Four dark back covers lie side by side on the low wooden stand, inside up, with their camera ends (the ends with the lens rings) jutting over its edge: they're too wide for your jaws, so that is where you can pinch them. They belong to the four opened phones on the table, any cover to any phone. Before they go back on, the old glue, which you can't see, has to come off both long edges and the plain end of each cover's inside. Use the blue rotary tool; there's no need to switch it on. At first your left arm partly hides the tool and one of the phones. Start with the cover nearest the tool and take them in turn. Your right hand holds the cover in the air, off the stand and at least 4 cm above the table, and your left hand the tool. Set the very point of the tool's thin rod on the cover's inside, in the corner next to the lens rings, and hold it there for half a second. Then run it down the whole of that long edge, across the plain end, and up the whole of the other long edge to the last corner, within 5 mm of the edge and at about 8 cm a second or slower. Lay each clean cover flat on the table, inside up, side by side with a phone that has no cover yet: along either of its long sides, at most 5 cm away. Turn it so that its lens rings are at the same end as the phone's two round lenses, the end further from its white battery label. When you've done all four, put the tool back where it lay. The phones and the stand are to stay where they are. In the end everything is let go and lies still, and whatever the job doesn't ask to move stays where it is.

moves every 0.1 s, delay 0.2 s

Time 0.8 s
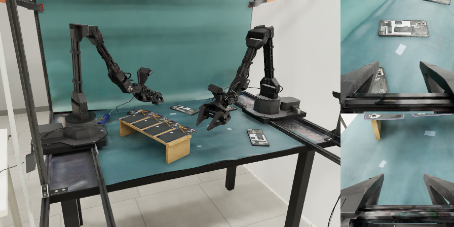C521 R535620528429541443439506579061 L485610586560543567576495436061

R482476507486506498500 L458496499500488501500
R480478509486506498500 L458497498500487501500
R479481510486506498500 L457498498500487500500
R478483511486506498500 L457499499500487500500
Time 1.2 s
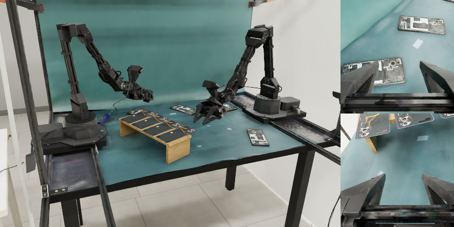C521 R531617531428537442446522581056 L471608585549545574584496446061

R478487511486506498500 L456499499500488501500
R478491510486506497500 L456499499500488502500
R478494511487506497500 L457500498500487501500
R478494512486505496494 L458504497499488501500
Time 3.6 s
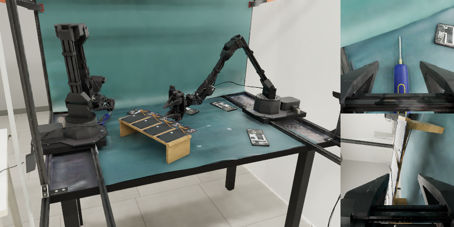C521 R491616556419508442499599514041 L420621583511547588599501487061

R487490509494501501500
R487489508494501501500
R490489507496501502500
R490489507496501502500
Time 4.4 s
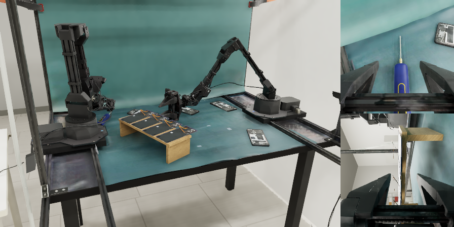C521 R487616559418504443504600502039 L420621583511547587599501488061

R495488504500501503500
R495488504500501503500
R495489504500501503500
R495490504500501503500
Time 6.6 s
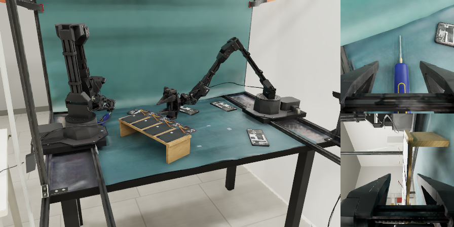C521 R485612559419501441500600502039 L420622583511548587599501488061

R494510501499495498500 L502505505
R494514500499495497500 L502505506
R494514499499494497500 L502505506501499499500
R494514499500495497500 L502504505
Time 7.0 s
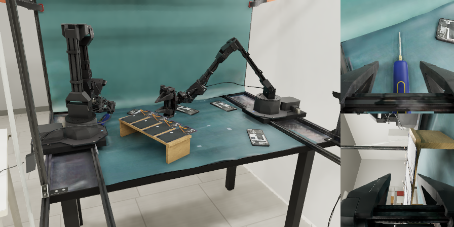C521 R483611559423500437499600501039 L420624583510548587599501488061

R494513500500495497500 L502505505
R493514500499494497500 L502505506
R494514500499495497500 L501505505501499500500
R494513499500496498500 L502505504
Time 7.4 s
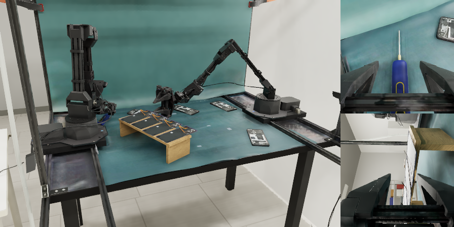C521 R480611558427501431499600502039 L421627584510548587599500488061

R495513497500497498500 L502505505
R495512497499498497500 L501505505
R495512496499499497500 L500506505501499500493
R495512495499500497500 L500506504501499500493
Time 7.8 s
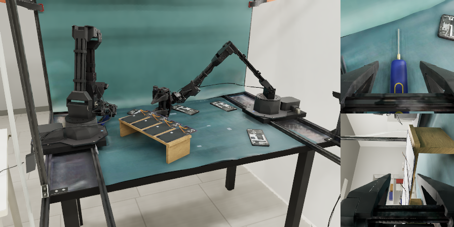C521 R478612557430501428499600502039 L421629585510548587599501488061

R496512494499500497500 L501505504
R495512493499500497500 L501504503
R495511490499499497500 L500504503
R497512491499499497500 L500502503
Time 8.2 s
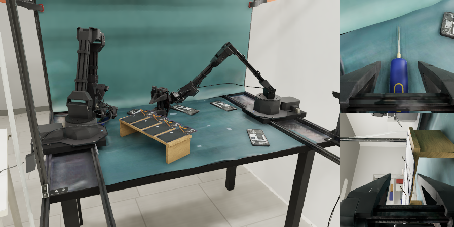C521 R476612558430501429499600502039 L421632586509548587599501489054

R499512493499499497500 L500500502
R501512495499500497500 L499499502
R501512496499500497500 L500498502
R501511496 L499498502
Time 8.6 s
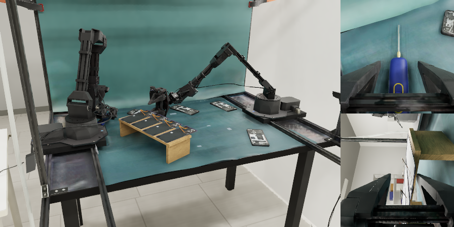C521 R475612556430500429499600502039 L421633586509548587599501489054

R502512495499499497500 L499498501
R501509496 L500498501
R501505497
R500503499 L500498501
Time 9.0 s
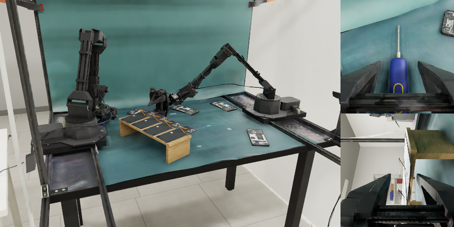C521 R475614555430502428501600501039 L421633586509548587599501489054

L500499501
hold
hold
hold
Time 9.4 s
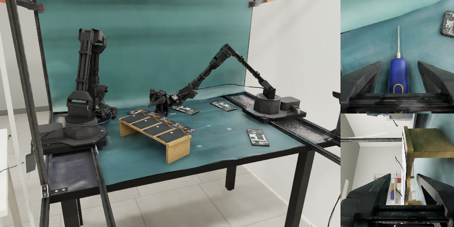C521 R475615555431502428501600501039 L421632586509548587599501489054

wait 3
R498500498 L500500502
R497499495501501500500 L499501504499500499500
R497499496 L499502504
R496500494 L498502502
R495499493 L500502501
R495500495 L500502500
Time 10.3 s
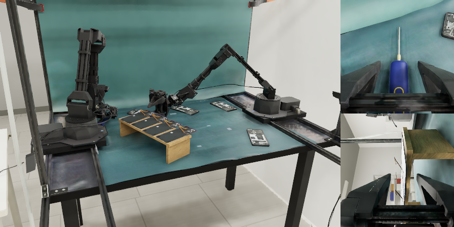C521 R474615554430502428502600502039 L421633588510548587599500489054

R498500496 L499504500
L500506500
L499507499
L499507499
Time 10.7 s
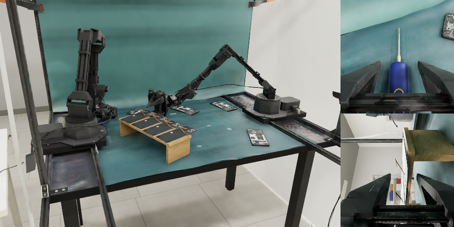C521 R473615553430502428501600502039 L421633588510548587599500489054

L500506499
L499507499
L499507499
L499507499
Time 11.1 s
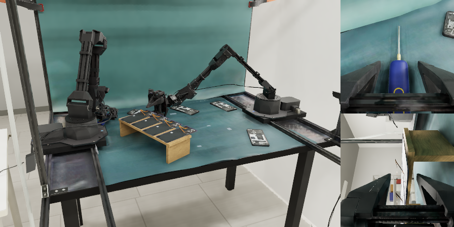C521 R473615553430502429501600502039 L421634588510547587599500489054

L499507499
L499507498
L499507498
L499507498
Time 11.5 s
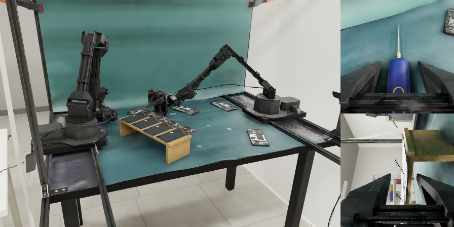C521 R473615553430502429501600502039 L421636588510547588599500489054

L500500500500500500500
hold
hold
hold
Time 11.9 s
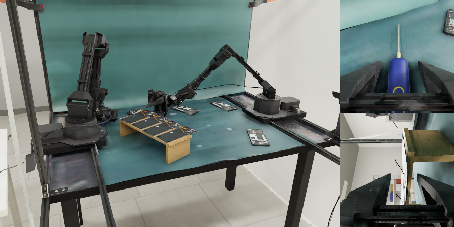C521 R473615553430502429501600502039 L421636588510547588599500489054

L500499500
L500498500
L500498500
hold
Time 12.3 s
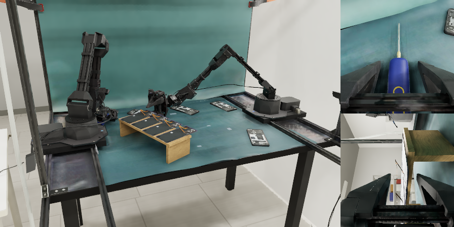C521 R473615553430502429502600502039 L421636588510547588599500489054

hold
hold
hold
L499499499500500501489
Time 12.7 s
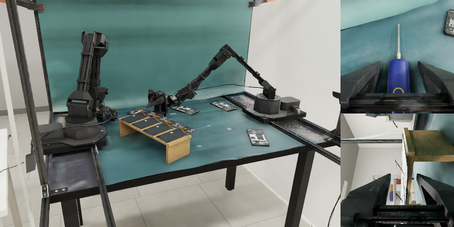C521 R473615553430502429502600502039 L421636588510547588599499489054

L499500498499500502489
R500500500500500500461 L499500499499500501460
R500500500500500500461 L500501499499500501460
R500500500500500500475 L500500499499500500469
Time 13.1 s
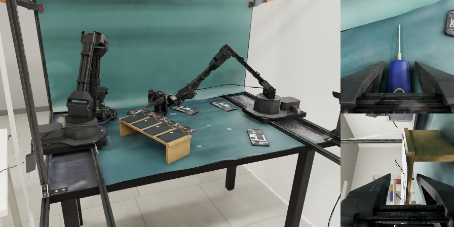C521 R473615553430502429502600502015 L421635589509547588599500490029

R500500500500500500495 L500500499499500500474
L500500499499500500474
L500500499500500500474
hold
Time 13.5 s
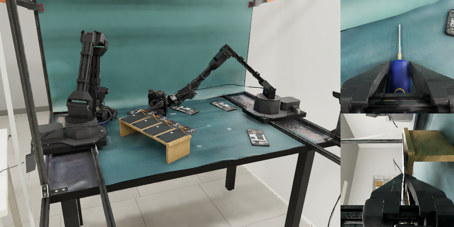C521 R473615553430502429502600502002 L421635589509548587599500490027

hold
hold
hold
hold
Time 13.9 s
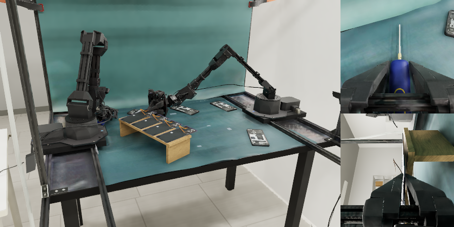C521 R473615553430502429502600502002 L421635588509548588599500490027

R501495501499500501499 L504493502499503498490
R502490502498500502499 L509484504499506495490
R505483504497502504499 L508470505500509497490
R507478505496504504499 L505462504501511500490
R507475506496505505499 L503467502501509502490
R509476505498510505499 L507469498501510508490
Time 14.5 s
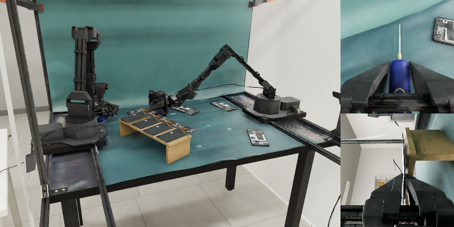C521 R474613554428499431500600498002 L424625589521548585597497478027

R514480505499516503499 L512467496501512512490
R516484503500519502499 L523467496503515511490
R516488502500519501499 L530470497505516509490
R513491503500515500499 L529475502505514506490
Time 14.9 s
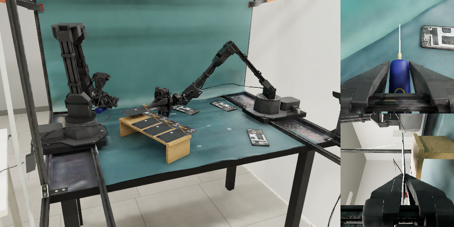C521 R478610556418496443497600498002 L428616586526550582594507466027

R513492504500515500499 L530476502506513505490
R513492507500516500499 L532473502507513504490
R513492505500515501499 L532474501507513503490
R514493503500515500499 L534474499507513502490
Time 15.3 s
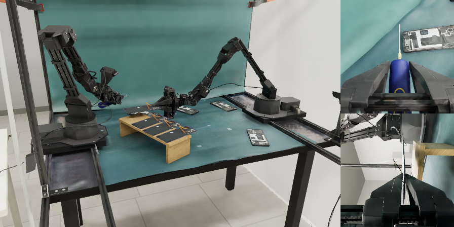C521 R482609557407497462497600499002 L440609583539548579584517448027

R515494504500516500499 L534473498507513502490
R514493504500515500499 L534473497507513501490
R514494505500515501499 L534473495507513501490
R514494505500516501499 L535472493507514501490
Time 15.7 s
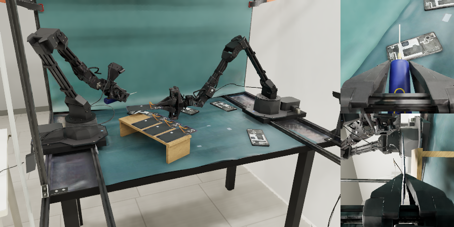C521 R486609558402498480498600500002 L451603580550545574574524437027

R514495505501515500499 L534472493506513501490
R515495504501515500499 L534472490506514502490
R516495505500516500499 L535471488506514502490
R515495506500514500499 L532473488505513502490
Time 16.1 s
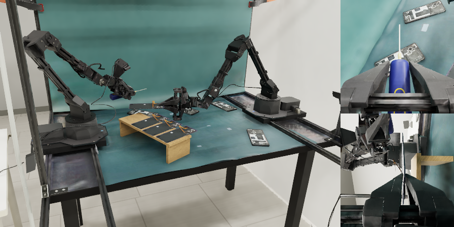C521 R489609560400498497498600501002 L460597575559543568562529428027

R517495506501517500499 L531473488503513505490
R518496507501520500499 L529473489503513509490
R520495506500522500499 L524475494500512513490
R520495504500522500499 L518478499498511516490
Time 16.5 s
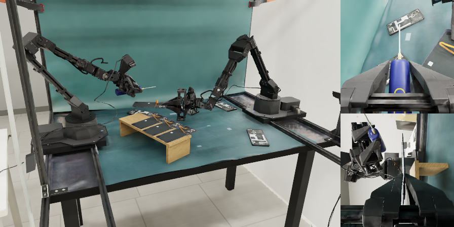C521 R495608562402499522500600501002 L470591568566548557544537418027

R519496506500523500499 L515480504495509516490
R519498507500523500499 L516480504492509515490
R519502507501523499499 L516478506491509515490
R519504507501523498499 L516478507491510515490
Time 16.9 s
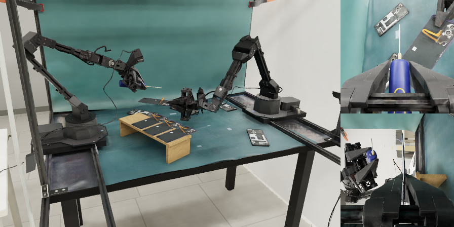C521 R501606564411499545499600500002 L474588566562563546525541412027

R519504506501523498499 L516478510491511513490
R520503505501522498499 L517478511491512512490
R519503506501522499499 L516479513490512511490
R519503505501521499499 L516479514489513511490
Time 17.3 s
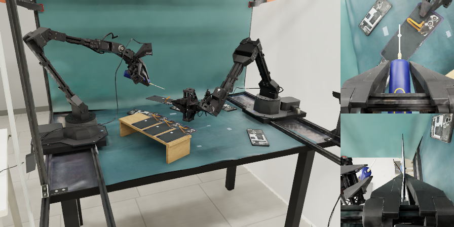C521 R508606566427501569500600499002 L478584567554579529503533406027

R514502504502516499499 L513481518488513510490
R510501503502511499499 L511483520487513509490
R505502502502505499499 L508485523487513507490
R502501501 L507487525486513506490
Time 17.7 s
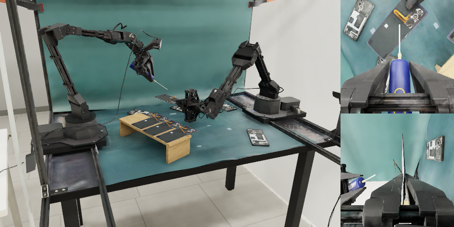C521 R513607568444502583500600498002 L482581571544590507481517403027

L503490528485512504490
L500491531485512503490
R499500499503499499499 L495494533485511501490
R499501499503499499499 L492495531486510500490
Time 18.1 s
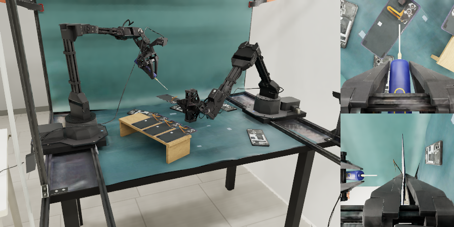C521 R513607568446502584500600498002 L483581580534592481462495408027

L492495525489507499490
L495498518493503498490
L498500511496501498490
L499501508
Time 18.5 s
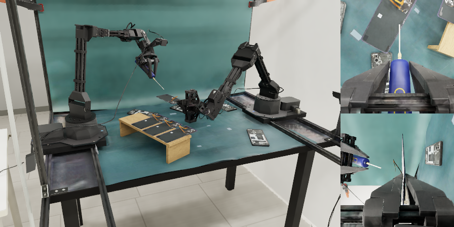C521 R513607568445501584501600500002 L480584587530589466455482413027

L499499507499500498490
L499497507
L498497506
L499498505501498498490
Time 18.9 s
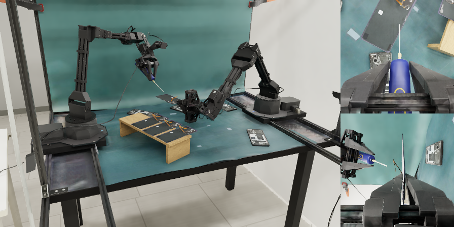C521 R513607568445501584501600500002 L480587588530588464455480413027

L499499503500498498490
L499499502
L499497502
L500495502
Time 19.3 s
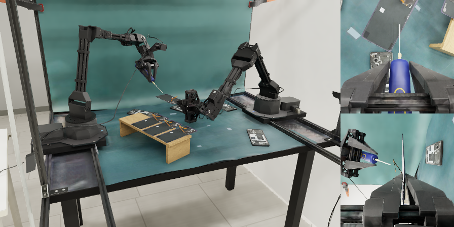C521 R513607568445501584501600500002 L480589588530588464456479413027

L500493502
L500492503
L500492503
L499492503
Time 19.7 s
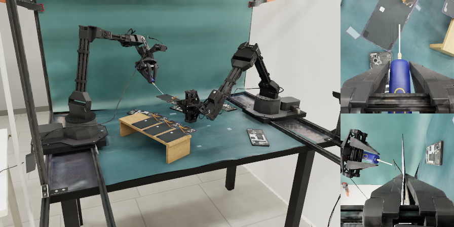C521 R513607568445501584501600500002 L480590588531588463456479413027

L500492503
L500493503
L501494502
L501496501
L500497501
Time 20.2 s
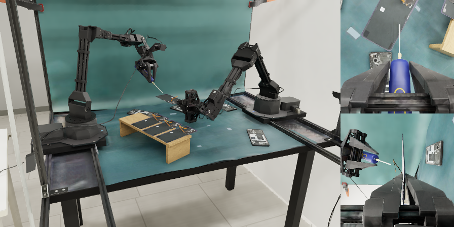C521 R513607568445500584501600500002 L479589589532588463456479413027

L500498500
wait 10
L505500495501502500490
L509501491502506500490
L517503482503512500490
L524504473504518500490
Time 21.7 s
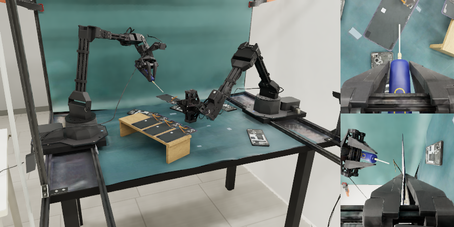C521 R513607568445500584501600500002 L481588588531588464453482414027

L527504468505520500490
L525504470504519500490
L517504477503514500490
L513504482503511500490
